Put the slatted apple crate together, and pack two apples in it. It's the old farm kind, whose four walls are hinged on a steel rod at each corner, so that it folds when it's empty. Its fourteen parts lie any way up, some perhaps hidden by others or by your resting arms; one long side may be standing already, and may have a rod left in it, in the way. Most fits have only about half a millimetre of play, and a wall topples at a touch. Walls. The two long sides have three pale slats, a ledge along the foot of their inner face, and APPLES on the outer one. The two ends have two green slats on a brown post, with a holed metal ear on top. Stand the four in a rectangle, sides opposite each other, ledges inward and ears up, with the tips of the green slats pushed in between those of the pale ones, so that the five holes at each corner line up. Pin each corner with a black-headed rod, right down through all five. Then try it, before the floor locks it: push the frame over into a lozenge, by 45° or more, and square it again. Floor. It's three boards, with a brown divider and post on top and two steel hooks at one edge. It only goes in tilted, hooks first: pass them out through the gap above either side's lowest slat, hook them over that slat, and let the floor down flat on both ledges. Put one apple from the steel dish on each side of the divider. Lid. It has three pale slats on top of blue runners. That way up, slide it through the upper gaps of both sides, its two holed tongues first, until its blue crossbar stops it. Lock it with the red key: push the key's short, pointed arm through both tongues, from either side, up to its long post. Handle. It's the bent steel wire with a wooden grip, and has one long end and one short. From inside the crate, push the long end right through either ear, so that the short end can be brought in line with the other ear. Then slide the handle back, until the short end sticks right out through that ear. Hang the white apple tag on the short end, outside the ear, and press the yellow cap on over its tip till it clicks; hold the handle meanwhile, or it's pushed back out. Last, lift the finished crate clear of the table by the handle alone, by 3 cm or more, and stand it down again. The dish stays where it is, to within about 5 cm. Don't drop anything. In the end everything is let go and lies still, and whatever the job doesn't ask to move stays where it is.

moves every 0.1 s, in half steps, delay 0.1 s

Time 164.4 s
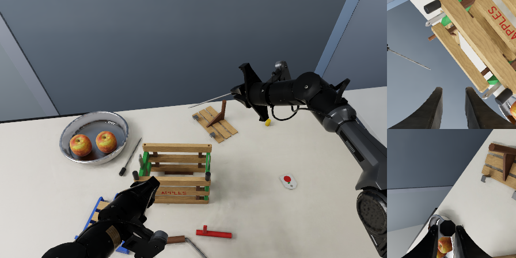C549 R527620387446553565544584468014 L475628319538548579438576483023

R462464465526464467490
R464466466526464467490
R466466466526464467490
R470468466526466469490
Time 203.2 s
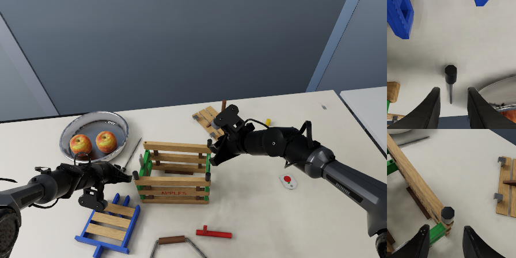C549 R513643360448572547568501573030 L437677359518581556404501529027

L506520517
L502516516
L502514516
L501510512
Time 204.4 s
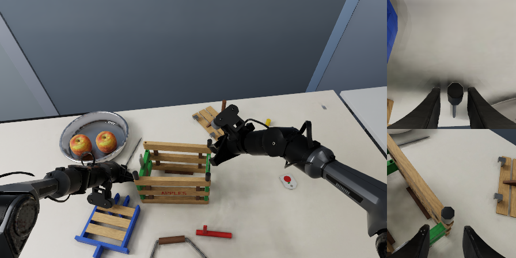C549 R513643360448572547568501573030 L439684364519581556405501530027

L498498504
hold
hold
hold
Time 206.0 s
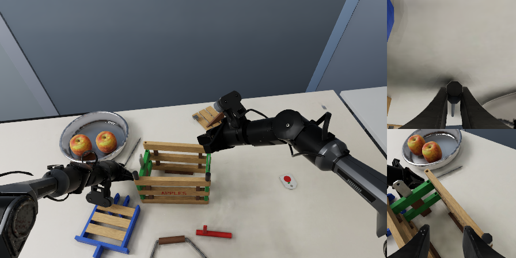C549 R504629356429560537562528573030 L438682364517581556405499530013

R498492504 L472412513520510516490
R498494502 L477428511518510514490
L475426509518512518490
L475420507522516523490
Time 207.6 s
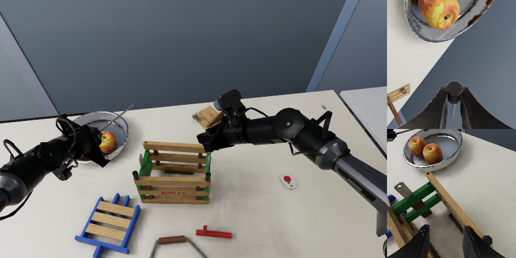C549 R504628356428559537562528573030 L430636366507559580439439550014

L526428485517532542490
L528432483515532542490
L528436483515532542490
L530440481515532542490
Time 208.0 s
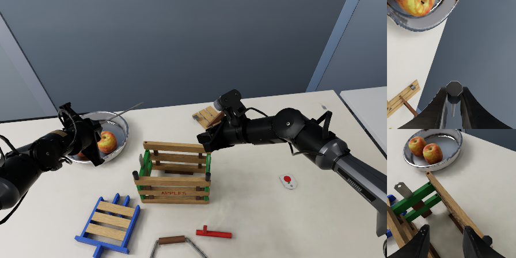C549 R504628356428559537562528573030 L434627365509554583462424554014

L532442482513532542490
L532444482513532544490
L533448480513532544490
L533450480513532544490
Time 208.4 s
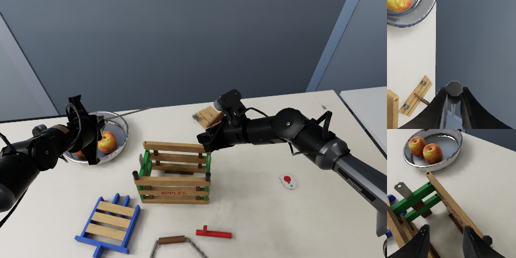C549 R504628356428559537562528573030 L439620362513552584489416553014

L535454480513532544490
L535456480511532544490
L535458480511532544490
L534460482511530542490
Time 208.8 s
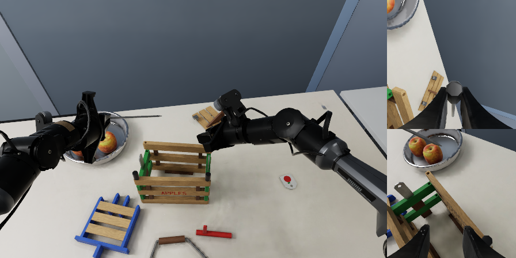C549 R504628356428559537562528573030 L445615360516551584518415549014

L534462482511530544490
L534464482511530544490
L532466482511532544490
L532468484511532544490
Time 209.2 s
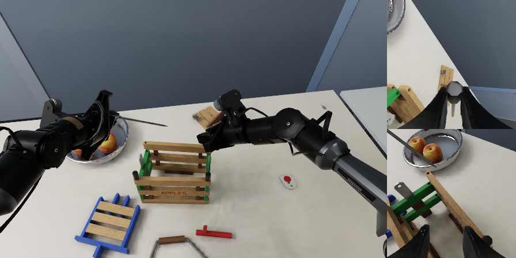C549 R504628356428559537562528573030 L451611358519552583544420540014

L532470484509530543490
L532472486509530543490
L530476487509530543490
L527482491509530545490
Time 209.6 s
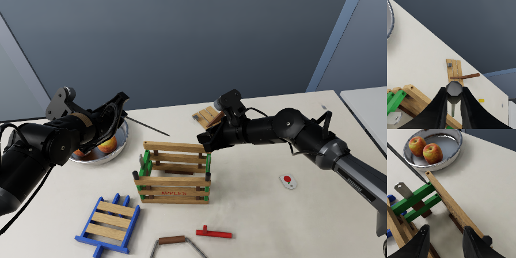C549 R504628356428559537562528573030 L457608355522554581567431528014

L527488495507528545490
L527492497505528547490
L524496503505526547490
L524496505505526547490
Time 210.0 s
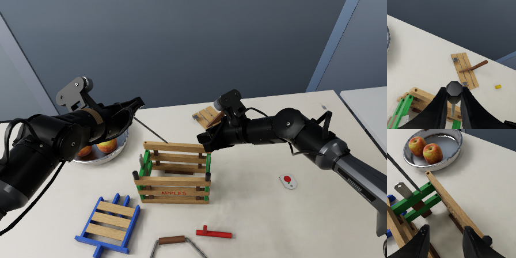C549 R504628356428559537562528573030 L462606355522557579586451512014

L519498512505524547490
L516500516504522549490
L509502527504516551490
L502504532505512547490
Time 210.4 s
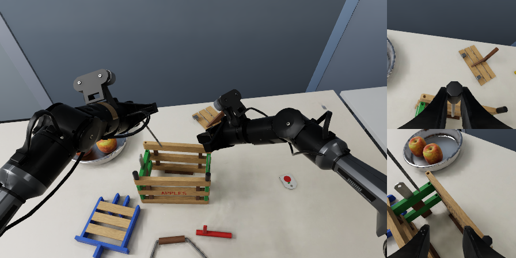C549 R504628356428559537562528573030 L465607357517561578597474499014

L497502528504508537490
L491500523503504527490
L492498519504500521490
L492496517504500517490
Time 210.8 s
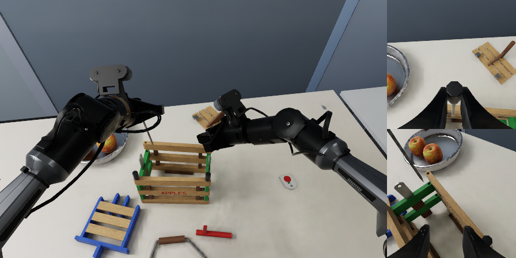C549 R504628356428559537562528573030 L465609362509562578599490496014

L492496517504500515490
L492496517503498512490
L492496517503498512490
L492496513503498510490
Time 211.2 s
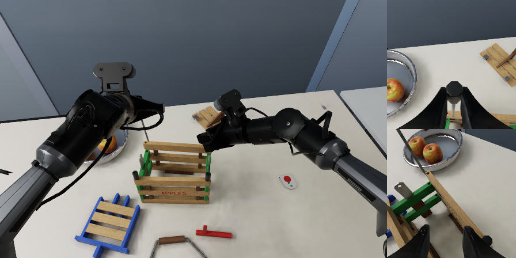C549 R504628356428559537562528573030 L464609365505562578600496497014

L495496507503500508490
L496494502
L498492500
L500492500
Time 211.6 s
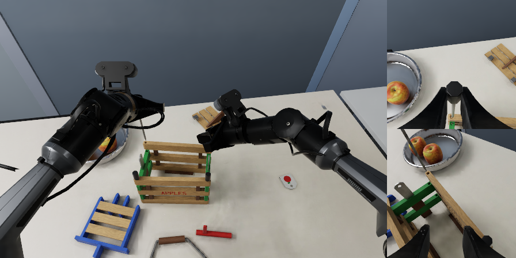C549 R504628356428559537562528573030 L463610366503562578600499497014

L500492500
L498492500
L498496500
hold
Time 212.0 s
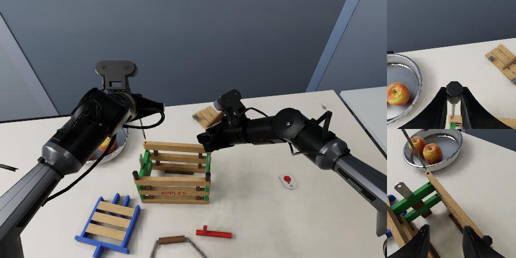C549 R504628356428559537562528573030 L463609366502561579600500497014

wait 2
L500502498
L500508498
L502512498
L502516498
L504510500
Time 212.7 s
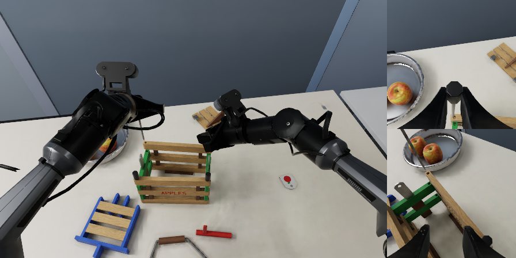C549 R504628356428559537562528573030 L463611366501562578600502497014

L504504500
hold
hold
hold
hold
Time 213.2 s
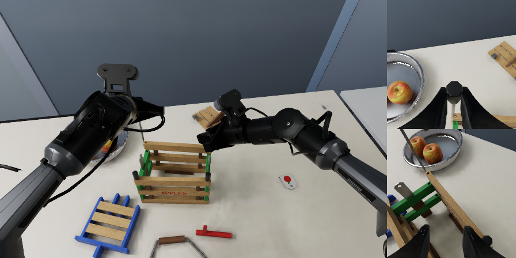C549 R504628356428559537562528573030 L463611366501562578600502497014

hold
hold
hold
hold
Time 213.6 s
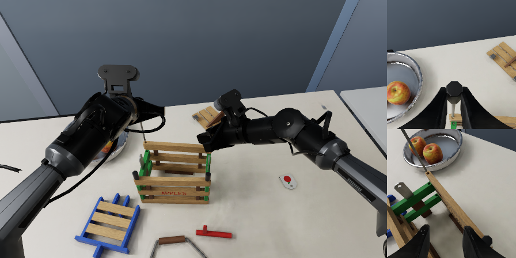C549 R504628356428559537562528573030 L463612366502562579600501496014

hold
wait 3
L502500500
L504500500
L504502502498500500490
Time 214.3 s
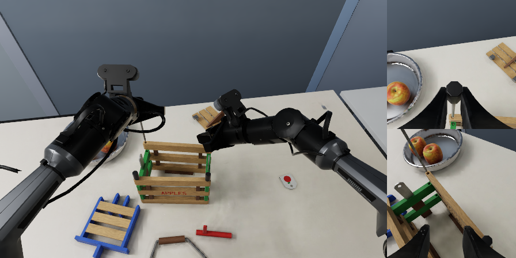C549 R504628356428559537562528573030 L463611366502561579600501496014

L504504502
L502504504
L502508504
L504510504496500502490
L504510504
L504512504
L502516504
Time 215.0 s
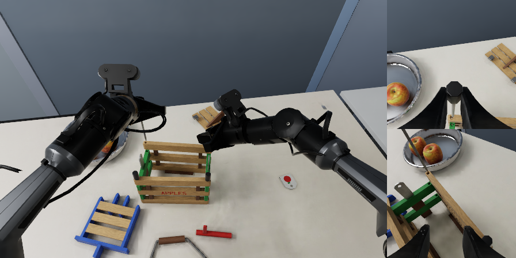C549 R504628356428559537562528573030 L464611366502561579600501496014

L502516504
L502514504
L502514504
L502514502
L500510502
L500504500
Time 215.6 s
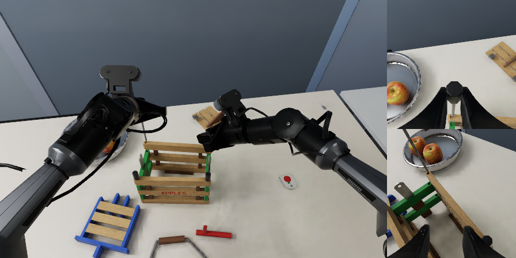C549 R504628356428559537562528573030 L464612366502562578600501496014

hold
hold
hold
L496508498
